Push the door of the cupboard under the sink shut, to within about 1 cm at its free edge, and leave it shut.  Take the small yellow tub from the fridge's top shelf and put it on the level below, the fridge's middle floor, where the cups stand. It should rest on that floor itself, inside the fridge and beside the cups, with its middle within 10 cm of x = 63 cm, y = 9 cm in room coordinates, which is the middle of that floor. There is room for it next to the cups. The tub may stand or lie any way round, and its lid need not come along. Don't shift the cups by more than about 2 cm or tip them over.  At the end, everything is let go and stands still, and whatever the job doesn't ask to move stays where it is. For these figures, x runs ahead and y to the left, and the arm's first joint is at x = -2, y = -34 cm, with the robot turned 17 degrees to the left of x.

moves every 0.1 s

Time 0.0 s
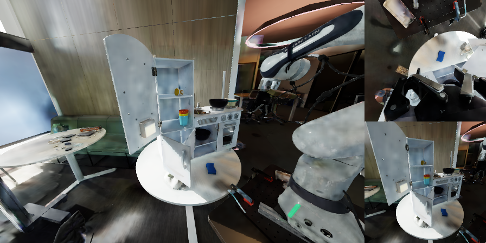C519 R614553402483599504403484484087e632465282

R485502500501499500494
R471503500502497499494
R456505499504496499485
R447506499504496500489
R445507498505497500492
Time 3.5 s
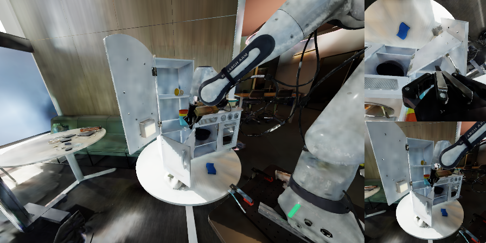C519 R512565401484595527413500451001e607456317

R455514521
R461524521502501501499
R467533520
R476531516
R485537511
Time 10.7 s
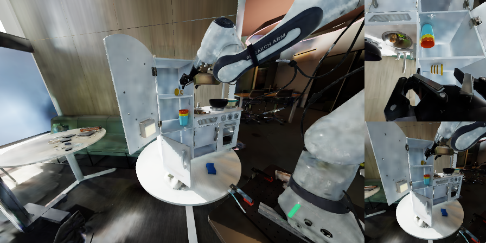C519 R511503420469560574407497464087e620458299

R466475521500501512500
R475489518499501508500
R485497513499501505500
R491500507499501503500
R495500502
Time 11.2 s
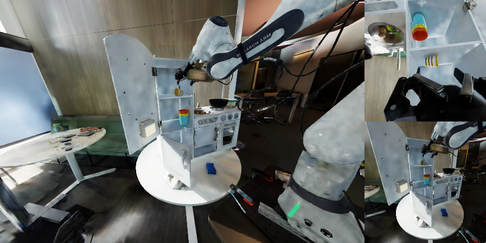C519 R505499425465558574407489464087e616457304

R497500500
R498500500
hold
hold
hold
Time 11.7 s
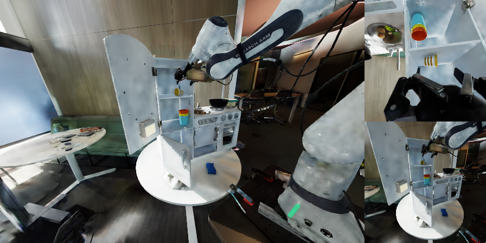C519 R504499425465558574407488465087e615457304

hold
hold
hold
R498501500502504500500
R496501500504509501500
R492504504507515501493
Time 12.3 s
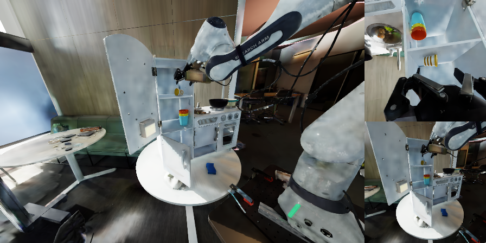C519 R503499425467556576406487469086e613457304

R491506508508519501493
R492510519507517500494
R492512528506513500500
R494514536504508500500
R494515540502504500500
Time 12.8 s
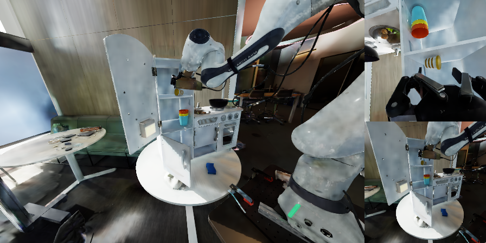C519 R500504430479550584402488483080e605457307

R493517540
R491517539
R490516535
R489515533
R491510523
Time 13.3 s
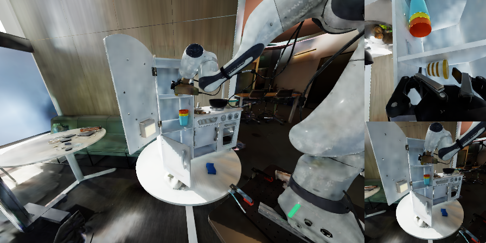C519 R498511444480550584402487484080e601457321

R494504513
R496500506501501499460
R499497501502501499460
R501496499502501498460
R502497499502501498460
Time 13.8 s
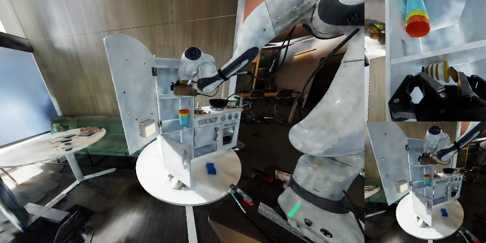C519 R496512447479550584402487484067e601458326

R502497500502501498460
R502497500502501499460
R501498500
hold
hold
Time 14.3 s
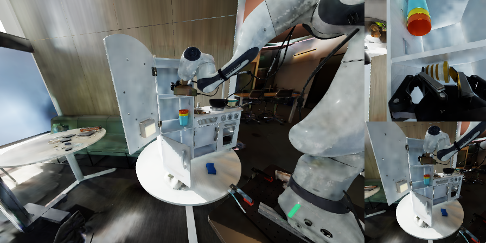C519 R497512447481549585402488485067e601458326

hold
R502490491
R504481484
R506481480
R508485479
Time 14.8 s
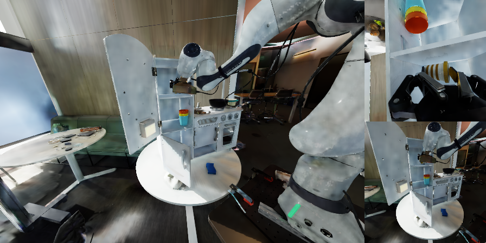C519 R495507444480548586402487484067e601457323

R510492482
R512500484498500497490
R513503486498500497490
R513503487497500498490
R512503487498500498490
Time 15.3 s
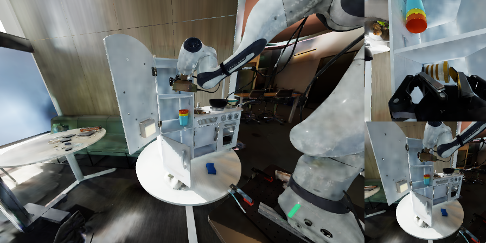C519 R496505440480547586402487485067e602457318

R511503490498500498490
R510503492
R510504495498500498490
R509505496497500498490
R509505496497500498490
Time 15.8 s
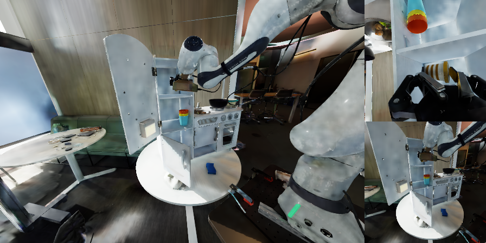C519 R497504438481547586402487485067e602457316

R508505496497499498490
R507504496
R505502497
R502501498
hold
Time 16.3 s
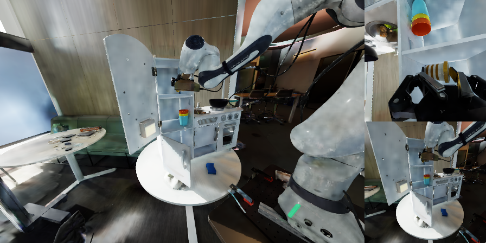C519 R499505437482550585402489485067e603457314

R497500500
R497500501
R497500501
R498501501
R498501501
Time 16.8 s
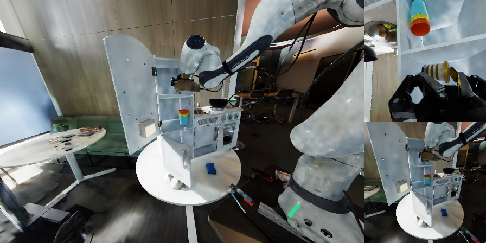C519 R499505437481549585402488484067e603457313

R499501501
R499501501
R503500488
R507500474
R511500460
R516498451
R520496447
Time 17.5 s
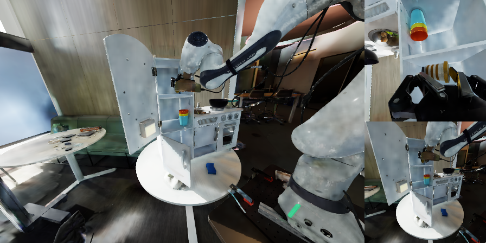C519 R499506428479551583402487483067e605457307

R520496459
R516507464502500499490
R511520468501499498490
R506531467500497498490
R498539474499496499490
